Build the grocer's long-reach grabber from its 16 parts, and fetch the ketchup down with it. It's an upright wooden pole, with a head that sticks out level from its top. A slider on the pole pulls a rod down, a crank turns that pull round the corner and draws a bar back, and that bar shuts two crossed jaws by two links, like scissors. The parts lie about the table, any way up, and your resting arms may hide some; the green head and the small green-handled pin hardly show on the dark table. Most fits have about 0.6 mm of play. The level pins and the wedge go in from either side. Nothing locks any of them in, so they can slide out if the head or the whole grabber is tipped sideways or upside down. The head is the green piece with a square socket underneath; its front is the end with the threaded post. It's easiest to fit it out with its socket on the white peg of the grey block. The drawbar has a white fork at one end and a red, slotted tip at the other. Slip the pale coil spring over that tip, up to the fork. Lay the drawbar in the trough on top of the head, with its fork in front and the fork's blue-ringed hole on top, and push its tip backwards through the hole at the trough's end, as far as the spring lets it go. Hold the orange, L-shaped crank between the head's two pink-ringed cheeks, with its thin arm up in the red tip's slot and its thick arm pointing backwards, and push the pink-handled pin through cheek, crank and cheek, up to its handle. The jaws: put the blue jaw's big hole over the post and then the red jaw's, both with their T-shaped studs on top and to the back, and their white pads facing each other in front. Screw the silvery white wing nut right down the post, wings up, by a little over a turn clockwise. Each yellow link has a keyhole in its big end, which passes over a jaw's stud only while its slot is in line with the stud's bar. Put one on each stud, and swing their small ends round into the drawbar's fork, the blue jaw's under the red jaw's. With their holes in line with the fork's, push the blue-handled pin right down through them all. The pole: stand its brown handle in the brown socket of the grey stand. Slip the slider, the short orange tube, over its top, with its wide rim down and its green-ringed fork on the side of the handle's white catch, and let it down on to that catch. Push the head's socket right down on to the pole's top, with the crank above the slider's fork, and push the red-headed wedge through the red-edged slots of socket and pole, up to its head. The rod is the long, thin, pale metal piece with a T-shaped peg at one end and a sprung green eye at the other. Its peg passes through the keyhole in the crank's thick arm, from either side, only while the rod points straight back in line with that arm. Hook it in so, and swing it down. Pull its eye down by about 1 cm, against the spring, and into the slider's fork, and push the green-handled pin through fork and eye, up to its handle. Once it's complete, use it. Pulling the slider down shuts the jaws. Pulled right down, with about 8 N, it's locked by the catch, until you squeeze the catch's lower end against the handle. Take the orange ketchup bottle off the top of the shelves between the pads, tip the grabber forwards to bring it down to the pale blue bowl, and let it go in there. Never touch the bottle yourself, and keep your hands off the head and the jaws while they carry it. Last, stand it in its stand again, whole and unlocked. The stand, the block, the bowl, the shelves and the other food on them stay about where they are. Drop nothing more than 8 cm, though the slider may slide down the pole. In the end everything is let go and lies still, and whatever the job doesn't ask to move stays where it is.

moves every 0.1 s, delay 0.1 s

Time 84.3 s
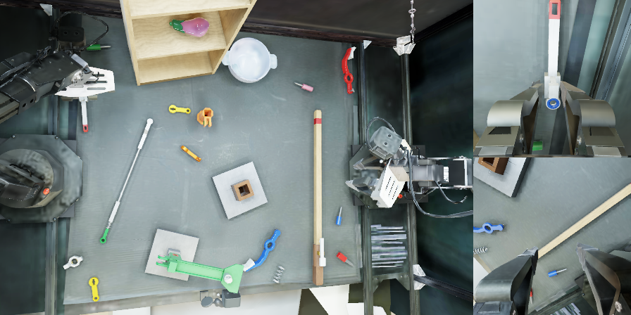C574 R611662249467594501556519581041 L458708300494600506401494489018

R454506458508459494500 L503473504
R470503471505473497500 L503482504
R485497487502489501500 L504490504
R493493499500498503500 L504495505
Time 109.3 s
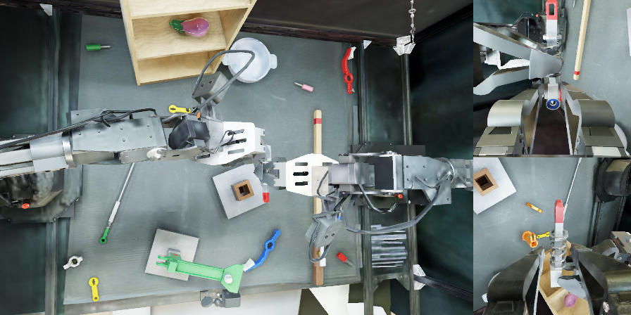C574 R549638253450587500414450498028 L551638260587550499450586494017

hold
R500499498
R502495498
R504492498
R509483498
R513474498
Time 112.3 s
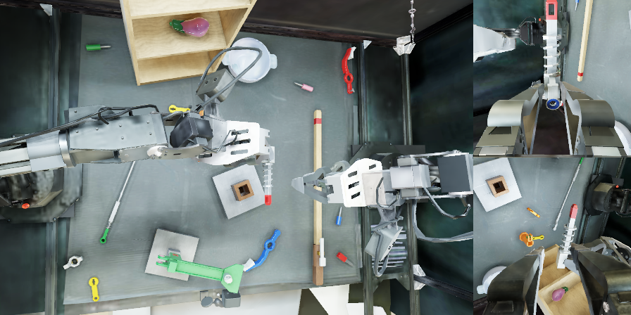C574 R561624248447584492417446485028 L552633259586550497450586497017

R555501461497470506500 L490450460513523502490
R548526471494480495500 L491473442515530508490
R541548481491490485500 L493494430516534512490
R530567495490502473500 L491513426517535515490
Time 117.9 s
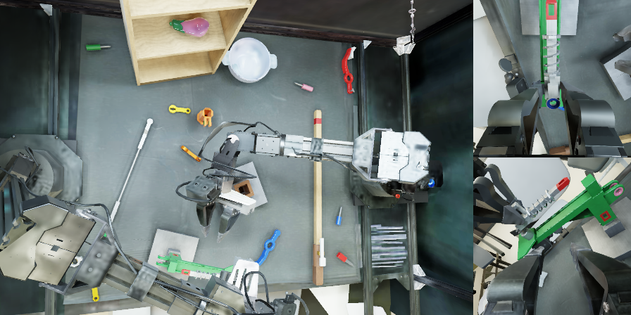C574 R533677214480526405427561532028 L538674194500600502526498597017

L492508502502500504490
L494505501502500503490
L496502500501500501490
L496503500
L496503500
L496503500
L495503500
L496503500
L495503500
L495503500
L495503500
L496503501
L496503500
L496503500
L496503500
L496503500
L496503500
L496503500
L497502500
L497502500
L497502500
L497502500
L497502500
L497502500
L497502500
L497502500
L497502500
L497502500
L497504500500501502490
L496507499
L496511499501502503490
L495515500502503503490
L494517499502503503490
L495518498502503503490
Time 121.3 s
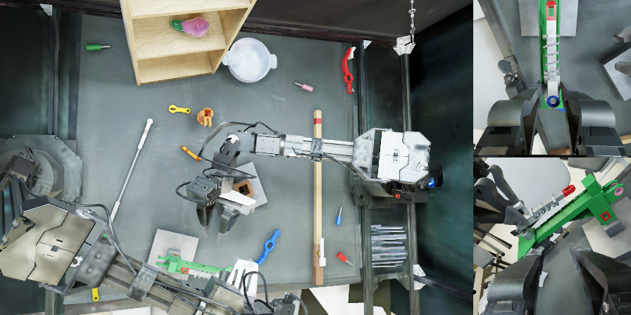C574 R533677214480526405427561532028 L537676194499600504527497596018

L497510498
L500503500
hold
L500498500
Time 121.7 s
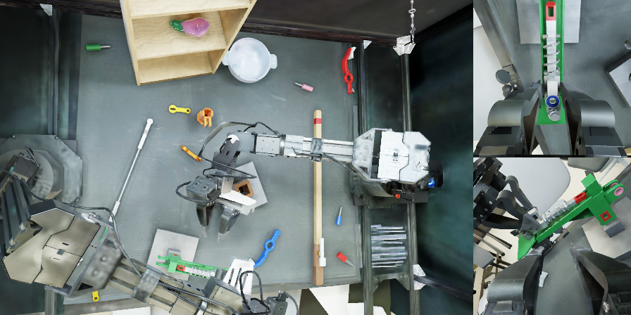C574 R533677214480526405427561532028 L536681194496600505528496596017

L500497500
L500497500
L500497500
L500497500
L500497500
L500497500
L500497500
L500497500
L500497500
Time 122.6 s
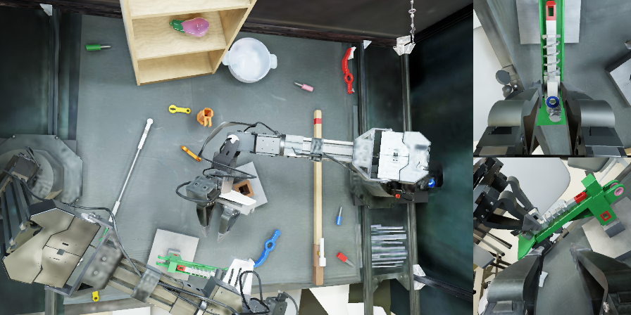C574 R533677214480526405427561532028 L536681194496600505529496596017

L500497500
L500496500
L500497500
L500497500
L500497500
L500497500
L500497500
L500497500
L500497500
L500497500
L500497500
L501497501
L501497500
L501497500
L501498500
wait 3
L501497500501499502490
L502495500501499505490
L503495500502499507490
L504499500502498508490
L505504501502498506490
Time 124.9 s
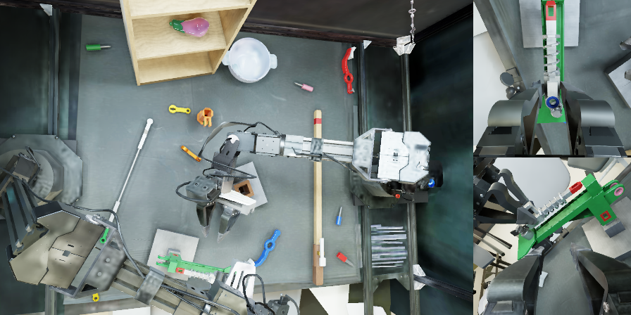C574 R533677214480526405427561532028 L535678193491599506529496596017

L506507502501498504490
L505509503
L505509503
L505508503
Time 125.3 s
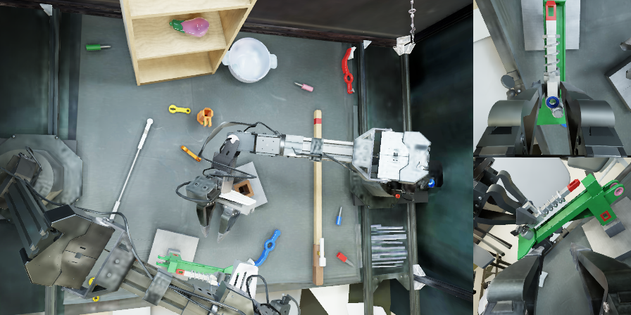C574 R533677214480526405427561532028 L535678193487599507529497596017

L504508502
L504508503
L504508503
L504507503
L504507503
L503505502
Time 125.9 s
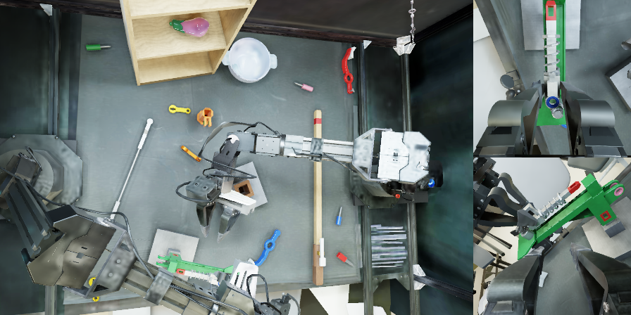C574 R533677214480526405427561532028 L535679193487599507529497596017

L502502501
hold
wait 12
L501498500
L501497501
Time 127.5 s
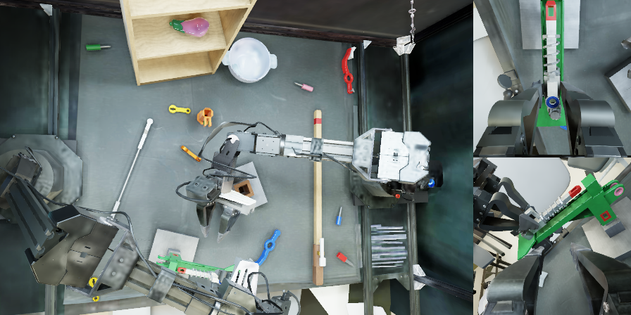C574 R533677214480526405427561532028 L536680194486599507528497596017

L500496501
L500497502
L499500501
L500502501
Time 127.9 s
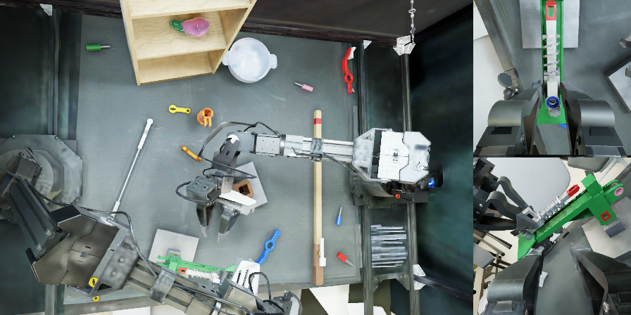C574 R533677214480526405427561532028 L536679194486599507528497596017

L499504501
L498505501
L498505502
L498504502
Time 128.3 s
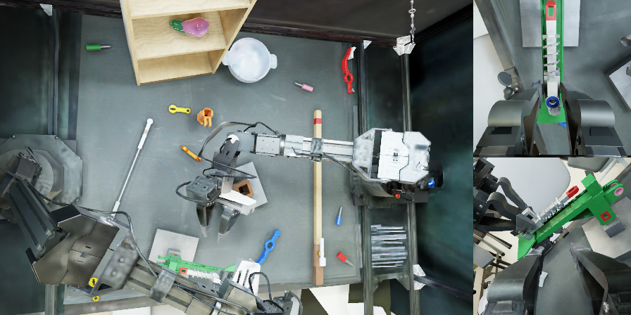C574 R533677214480526405427561532028 L537679193487599507528497596017

L498504502
L498503502
L498504502
L498503502
L498504502
L498503502
L498504502
L498504502
L498504502
L499502502
L498502502
L498501501
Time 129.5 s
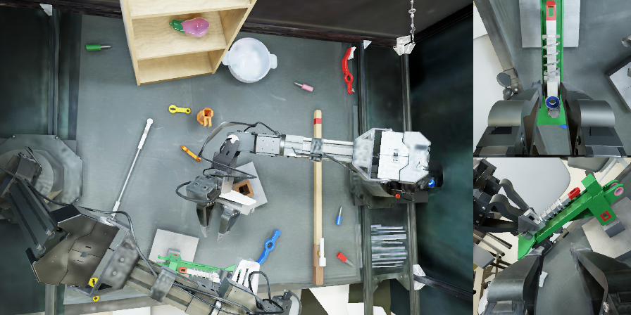C574 R533677214480526405427561532028 L536680194487599507528497596017

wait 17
L500501500
L500503500
L500504499
L500505499
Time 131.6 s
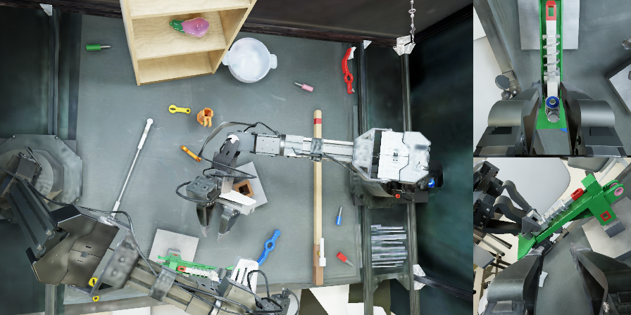C574 R533677214480526405427561532028 L536681194486599508528497596017

L500503499
L500502499
hold
hold
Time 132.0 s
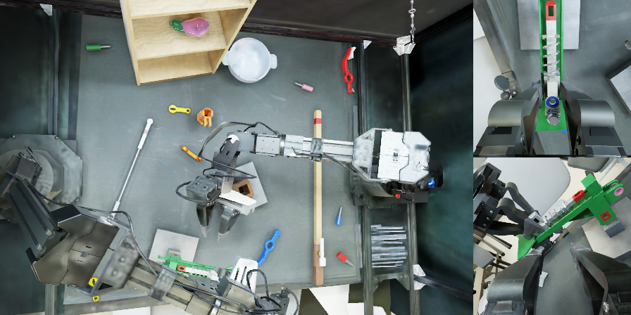C574 R533677214480526405427561532028 L536682194486599507528497596017

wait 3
L498500499500500500508
L496500500
L491500502
L488500503
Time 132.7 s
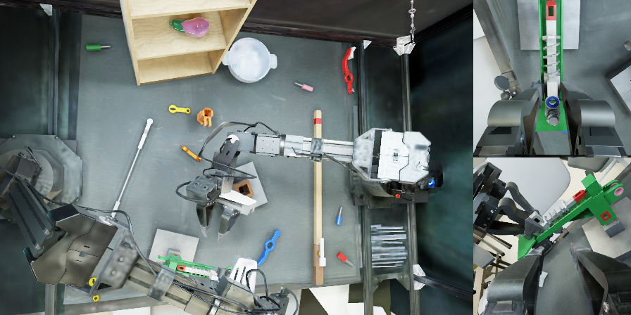C574 R533677214480526405427561532028 L535682194486599507528497596018

L486499503
L485500502
L485500502
L486499502
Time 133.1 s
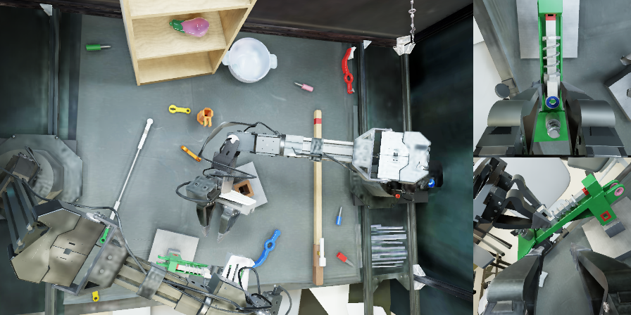C574 R533677214480526405427561532028 L531682196486599507528497596018

L488499502
L490499501
L494500500
L497499499
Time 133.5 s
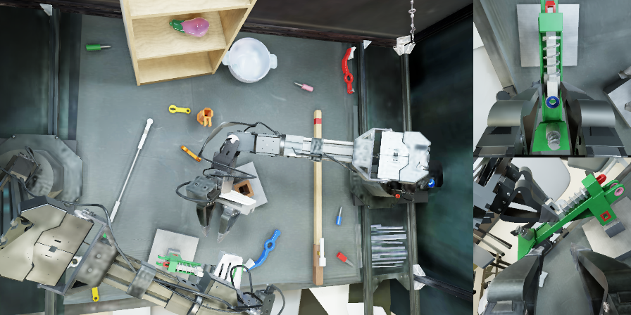C574 R533677214480526405427561532028 L528682197486599507528497596018

L498500499
L498500498
L498500499
L498500499
L498500499
L498499499
L498499498
L498499499
L498500499
L498500498
L498500499
L498500499
L498500498500500500514
L498500499501500500509
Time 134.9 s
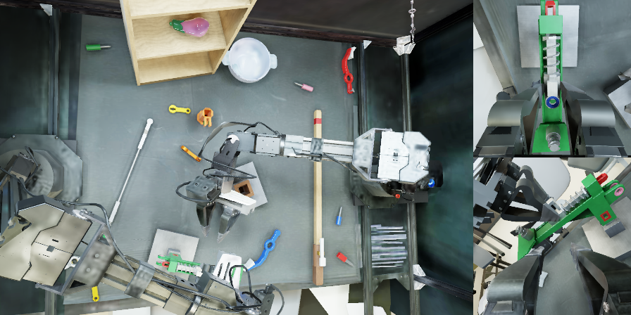C574 R533677214480526405427561532028 L528682197486599507528497596020

L498499498
L498499498
L498499497
L498499497
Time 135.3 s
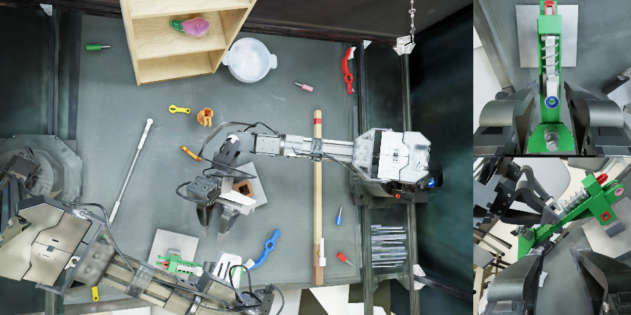C574 R533677214480526405427561532028 L528682197486599508528496596027

L498499497
L498499497
L498499497
L498499498
L499499498
L499500498
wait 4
R503496504502501497509
R506492507503502493509
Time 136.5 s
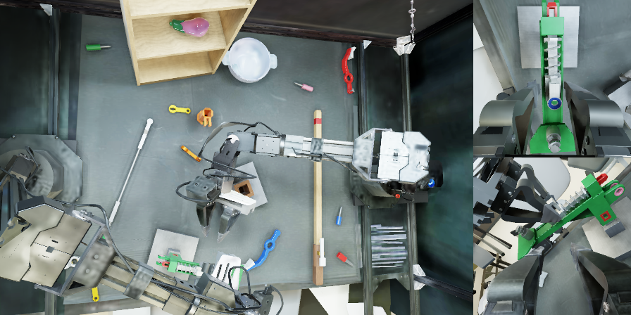C574 R534677214480526405428561532030 L527682197486599508528496596027

R511484511505505488505
R515479517507507486500
R517478523508509485500 L500495500
R517478525508510484500 L500492500
